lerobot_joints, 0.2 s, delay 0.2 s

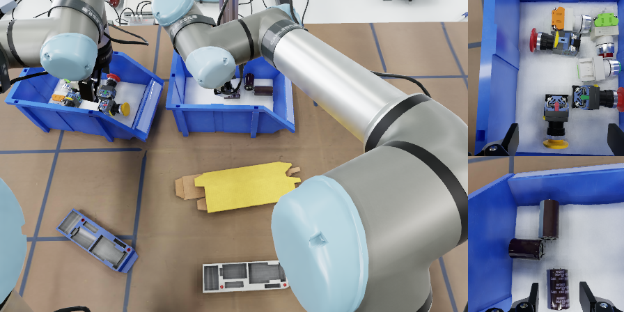R joints 116 -44 61 -108 -113 119, 693 -1 101, 16 -34 -93, -98 0 -18, 43. L joints -88 -116 -89 -61 104 -79, 660 330 139, 5 26 -96, 99 -15 0, 88. Camera 152 2 771, 44 -1 -90, -2 -100 0
{"right_j1.pos": 116.2, "right_j2.pos": -43.5, "right_j3.pos": 60.8, "right_j4.pos": -107.9, "right_j5.pos": -112.9, "right_j6.pos": 118.5, "right_grip.pos": 49, "left_j1.pos": -88.2, "left_j2.pos": -116.2, "left_j3.pos": -89.1, "left_j4.pos": -61.0, "left_j5.pos": 104.5, "left_j6.pos": -79.2, "left_grip.pos": 100}

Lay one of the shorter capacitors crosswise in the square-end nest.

{"right_j1.pos": 116.0, "right_j2.pos": -40.9, "right_j3.pos": 61.5, "right_j4.pos": -111.1, "right_j5.pos": -112.9, "right_j6.pos": 118.4, "right_grip.pos": 49, "left_j1.pos": -88.2, "left_j2.pos": -116.2, "left_j3.pos": -89.1, "left_j4.pos": -61.0, "left_j5.pos": 104.5, "left_j6.pos": -79.2, "left_grip.pos": 100}
